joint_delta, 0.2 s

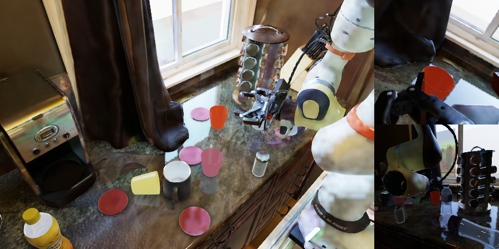R joints -43 0 4 -165 126 112 -13, 441 -129 159, 95 20 -24, 28 -88 39, 88. Camera -7 548 749, 55 -50 -66, -67 -74 0

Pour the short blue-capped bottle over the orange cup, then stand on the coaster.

R432368436473340550590500
